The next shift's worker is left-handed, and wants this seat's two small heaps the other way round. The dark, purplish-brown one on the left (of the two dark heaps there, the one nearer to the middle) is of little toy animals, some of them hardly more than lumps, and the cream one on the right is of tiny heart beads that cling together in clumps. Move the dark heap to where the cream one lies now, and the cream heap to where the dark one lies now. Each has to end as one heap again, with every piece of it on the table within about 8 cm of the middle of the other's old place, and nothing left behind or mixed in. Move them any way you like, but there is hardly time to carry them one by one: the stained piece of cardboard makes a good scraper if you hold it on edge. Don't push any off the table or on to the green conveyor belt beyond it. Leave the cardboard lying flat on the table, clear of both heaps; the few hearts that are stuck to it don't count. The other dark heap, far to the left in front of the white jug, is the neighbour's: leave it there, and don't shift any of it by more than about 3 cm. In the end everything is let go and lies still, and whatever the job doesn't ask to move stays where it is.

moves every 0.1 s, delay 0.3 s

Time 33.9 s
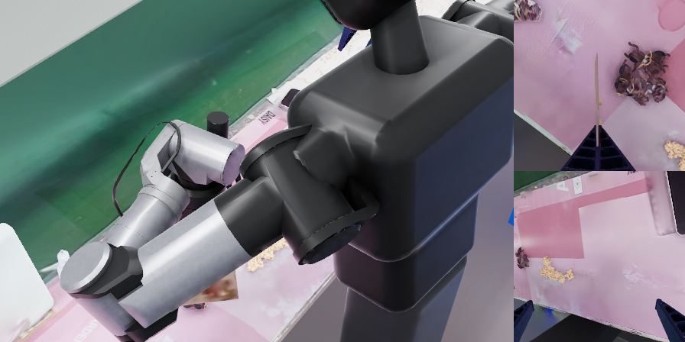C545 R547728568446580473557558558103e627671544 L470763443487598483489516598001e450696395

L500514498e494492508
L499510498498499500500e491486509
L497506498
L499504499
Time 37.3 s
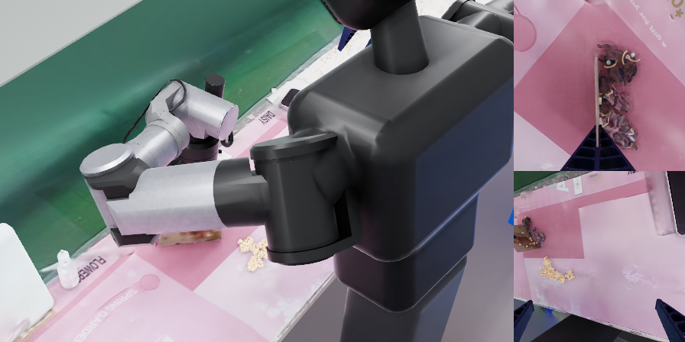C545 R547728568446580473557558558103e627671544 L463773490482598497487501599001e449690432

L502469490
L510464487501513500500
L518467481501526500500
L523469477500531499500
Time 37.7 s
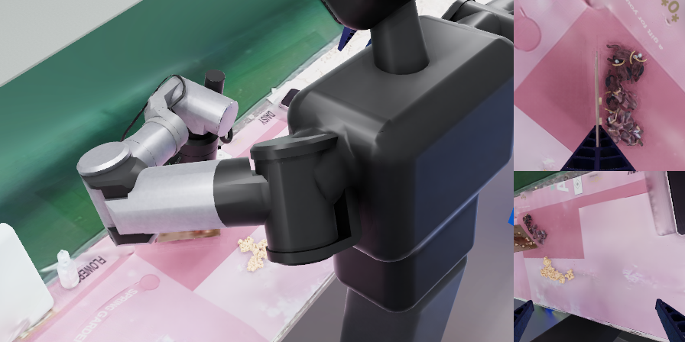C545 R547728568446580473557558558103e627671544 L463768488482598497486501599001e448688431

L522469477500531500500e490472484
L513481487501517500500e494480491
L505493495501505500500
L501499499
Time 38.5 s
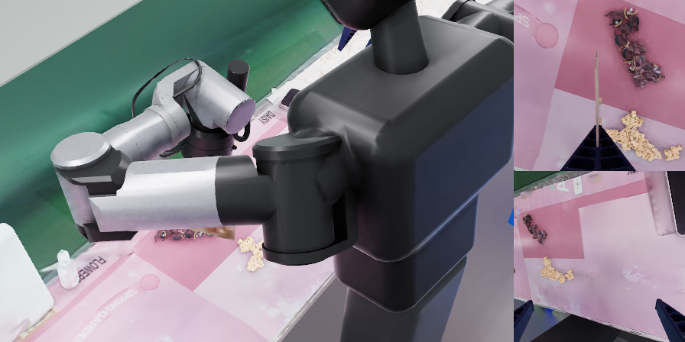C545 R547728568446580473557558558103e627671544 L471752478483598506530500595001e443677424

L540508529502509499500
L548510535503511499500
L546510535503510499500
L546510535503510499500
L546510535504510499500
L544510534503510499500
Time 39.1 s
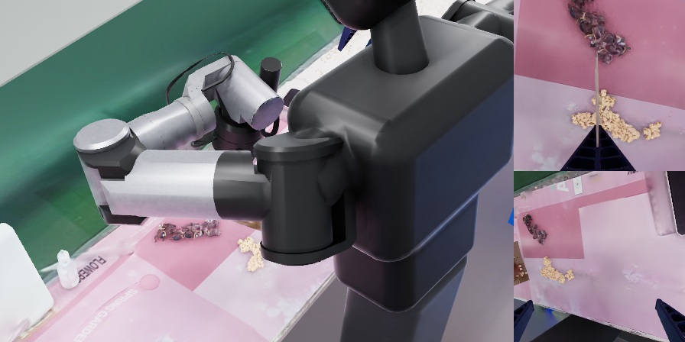C545 R547728568446580473557558558103e627671544 L487755488486598511542496591001e448682437

L543511534503510499500e529505534
L536515529503508499500
L529518523502507499500
L516525513501504500500
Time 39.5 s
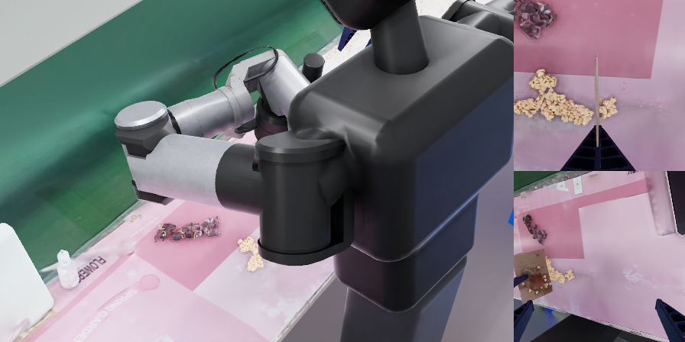C545 R547728568446580473557558558103e627671544 L507759502491598517555491583001e459687452

L508531506501502500500
L500524498
L497513495499500501500
L493506493498500502500
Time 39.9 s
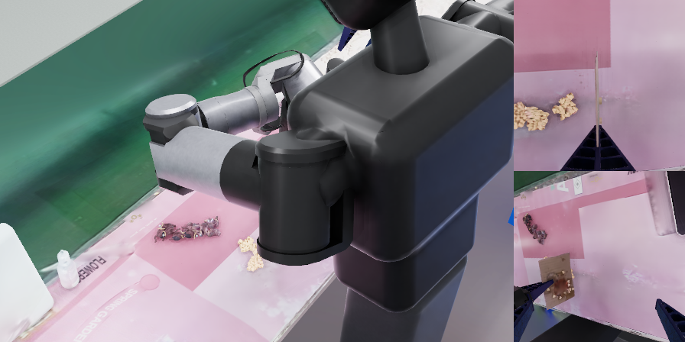C545 R547728568446580473557558558103e627671544 L518767510494598521562487578001e468690459

L491504490
L487502485498500502500
L486501481497500502500
L480501473495500503500
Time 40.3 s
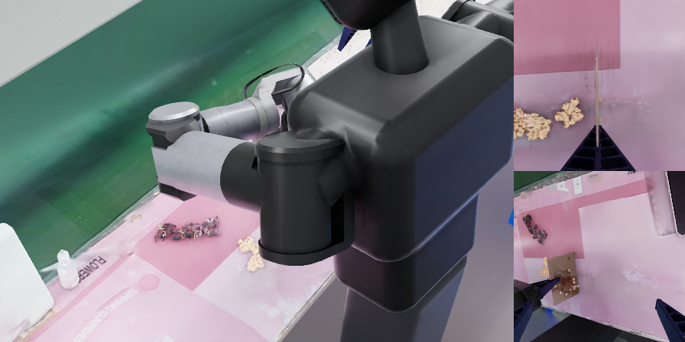C545 R547728568446580473557558558103e627671544 L517772508493598520562489577001e468692458

L474501465494500504500
L472501460493500505500
L472502458492500505500e484501479
L471503458492500505499e484501478
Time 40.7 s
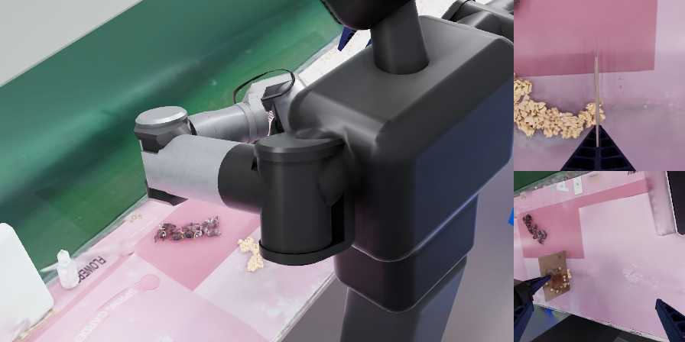C545 R547728568446580473557558558103e627671544 L509772500489598516562494578001e463691453

L471504458493500505499
L473501462494500505499
L473501462494500505499
L472501462494500504499
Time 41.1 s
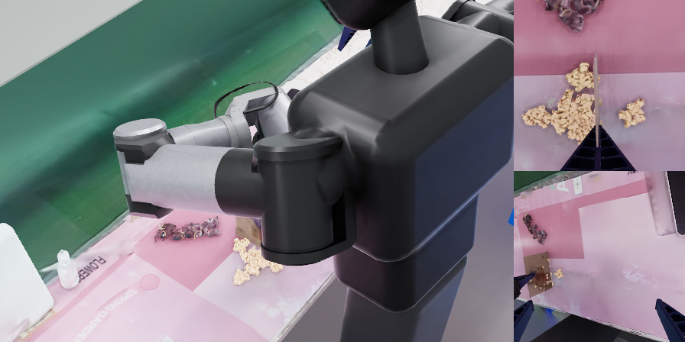C545 R547728568446580473557558558103e627671544 L497773484482598506562507578001e456690445

L472502462493501504499
L479501471495500504499
L487501480497500503499
L497498494e498489504
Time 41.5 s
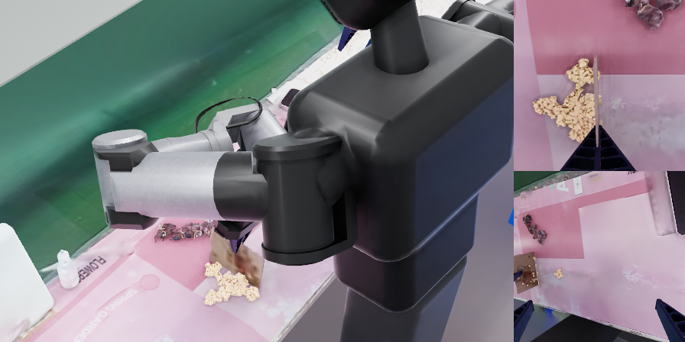C545 R547728568446580473557558558103e627671544 L485773469475597498561517577001e450687437

L503496503e501488512
L505481510
L504469508
L499470500508506492499
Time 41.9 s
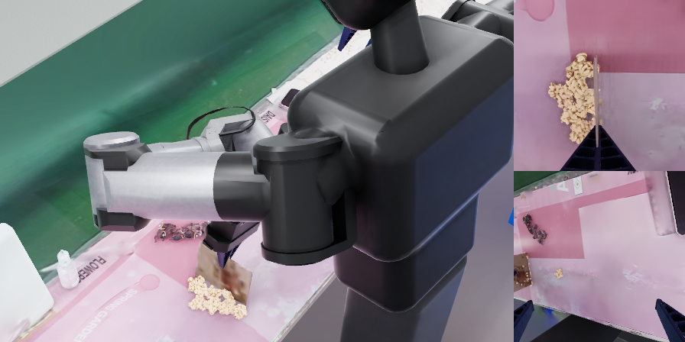C545 R547728568446580473557558558103e627671544 L481773463472596494561522576001e447684434

L492479488514512484499
L489484478516514481499
L490485479516514481500
L488486480516513482500
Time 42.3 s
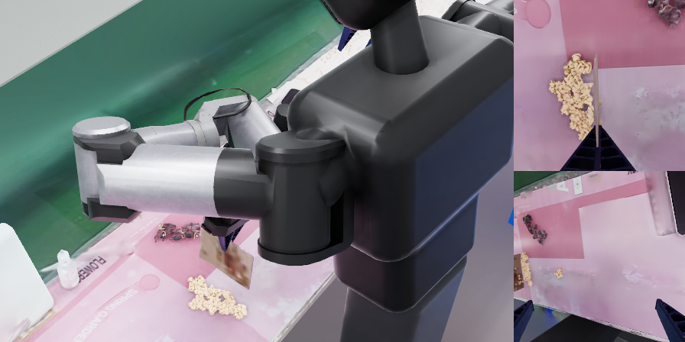C545 R547728568446580473557558558103e627671544 L481763464480598502567512573001e445675428

L487487481515512481500
L484490482515511482500
L482490483517512480500e522479463
L483493489513507487500e515488476
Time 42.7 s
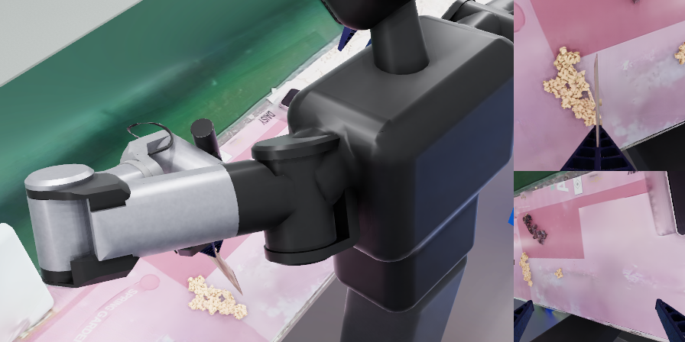C545 R547728568446580473557558558103e627671544 L478757456512596525580476555001e443659390

L483495496510503492500e510492485
L485497500506500498500e505495493
L492500499
hold
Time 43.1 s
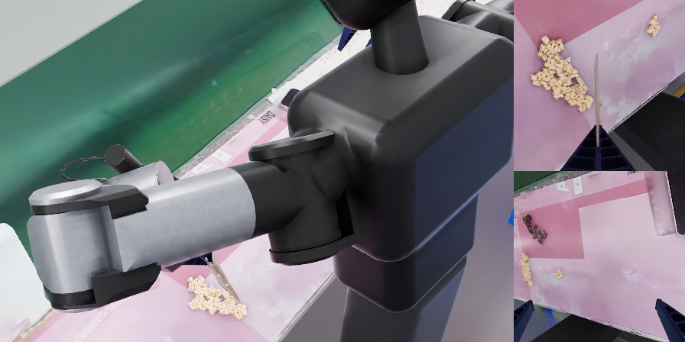C545 R547728568446580473557558558103e627671544 L476754451534588534580454539001e449652378

hold
hold
hold
L514502519496495504500
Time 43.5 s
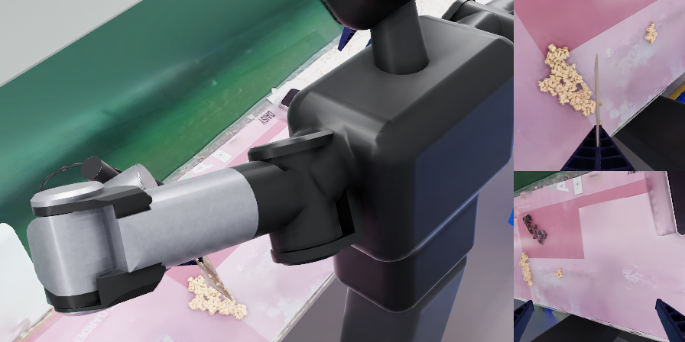C545 R547728568446580473557558558103e627671544 L473754451534586537579452539001e449651377

L528504538493491509500
L542504552492490511500e471536558
L545504560491488514500e470549584
L548503570491486516500e476559612
L549502578492484518500e491562635
L549501583493483519500e513558648
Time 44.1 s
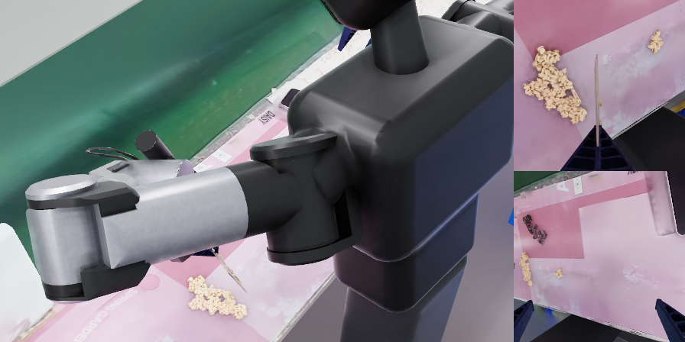C545 R547728568446580473557558558103e627671544 L481756458525592530578463550001e445658388

L549501581493484519500e537547646
L545503571493486517500e555532624
L538506559492488513500e563516594
L526512542493491509500
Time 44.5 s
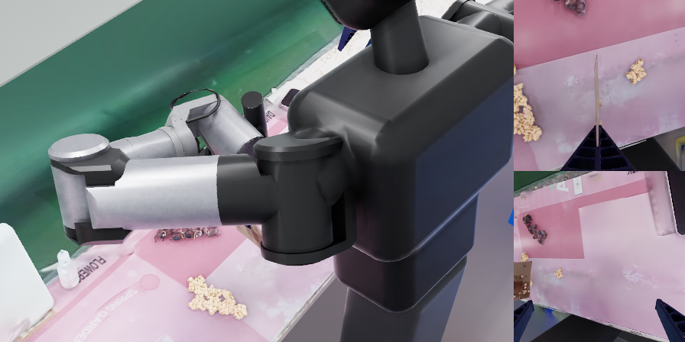C545 R547728568446580473557558558103e627671544 L499759483500598518572488568001e447676429

L517517532494492508500
L508519516496494505500
L501518507499497502500
L498516502499498501500
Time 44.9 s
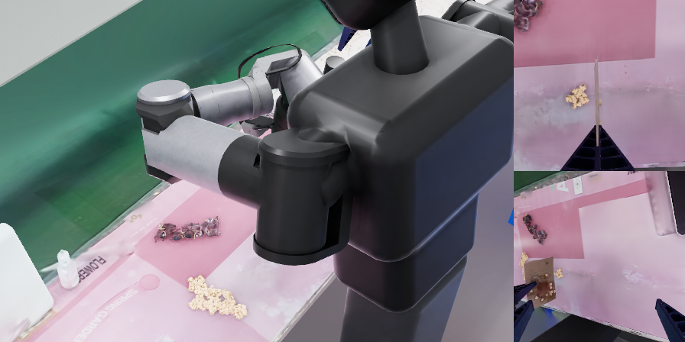C545 R547728568446580473557558558103e627671544 L512763500485599508564503577001e465683460

L501513500e506500504
L500509501e504497504
L499505501
L500503500
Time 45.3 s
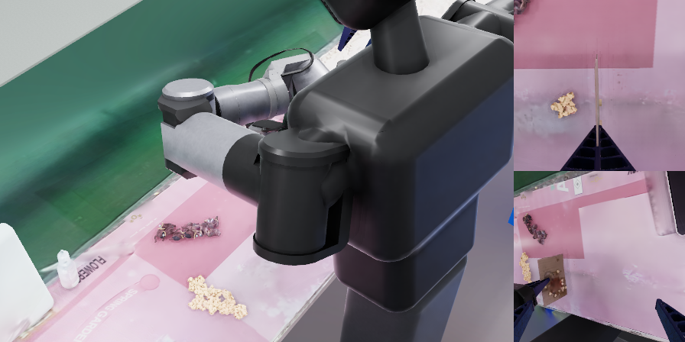C545 R547728568446580473557558558103e627671544 L513769503482598505561507579001e473686465

hold
hold
hold
L499502500
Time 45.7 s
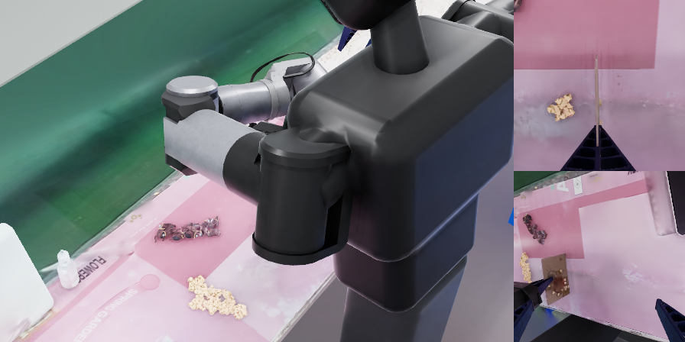C545 R547728568446580473557558558103e627671544 L513771503482598505561507579001e473685465

L500504500
L500505500
L500504500
L499504500
L500504500
L500506500
L500500500
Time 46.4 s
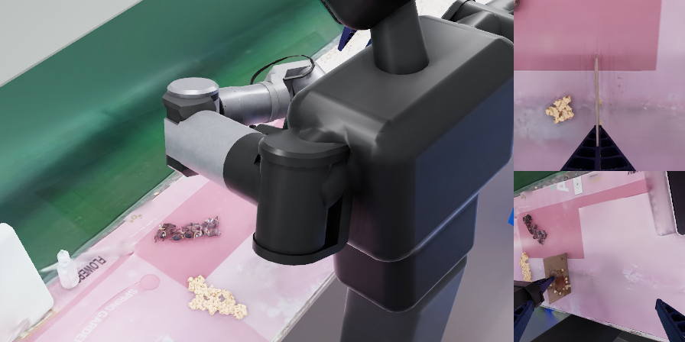C545 R547728568446580473557558558103e627671544 L513773504482598505560507579001e474686465

L500500500
hold
hold
hold
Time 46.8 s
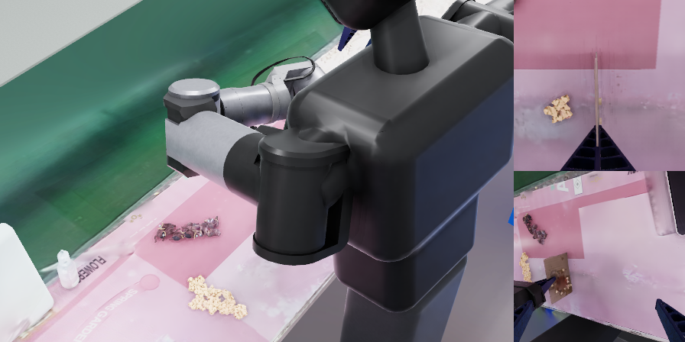C545 R547728568446580473557558558103e627671544 L514773503482598505560507579001e473686465

L493500493499500501500
L487499487498500502500
L484499481
L486500479498500501500
L481501472497500502500
L477500467496500502500
L475500463496501502500
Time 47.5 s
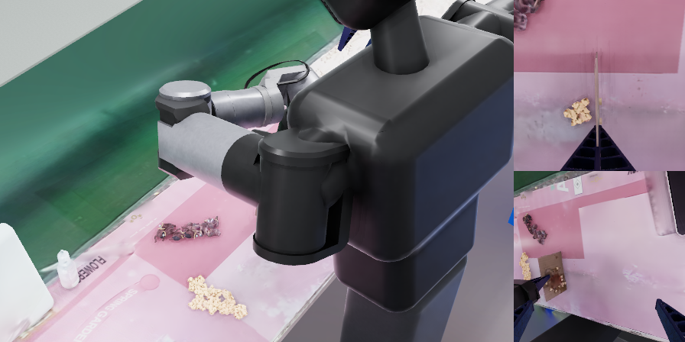C545 R547728568446580473557558558103e627671544 L509773498480598503560510580001e470685462

L476500463496501502500
L476501463496501503500
L476501464497500503500
L476500464496500502500
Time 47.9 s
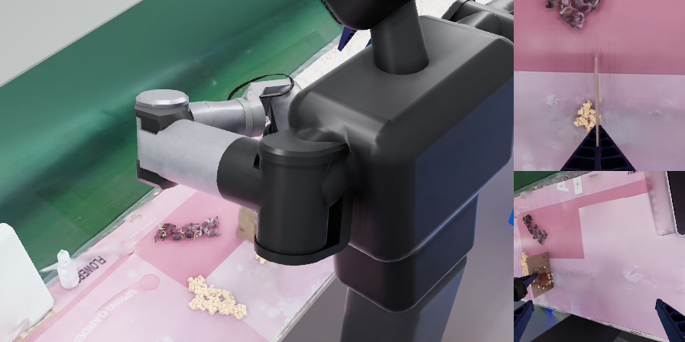C545 R547728568446580473557558558103e627671544 L499773486476597498559516579001e461684456

L475501462496500502499
L482500471497500502499
L488500479
L497498493
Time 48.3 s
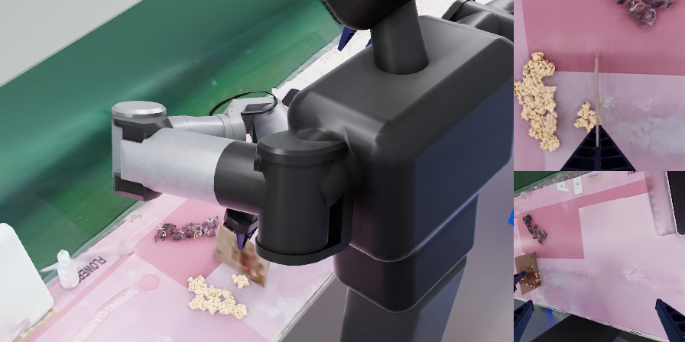C545 R547728568446580473557558558103e627671544 L488773472472596494558522578001e454682447

L504495502
L507481508
L505468510
L497470498508507492499
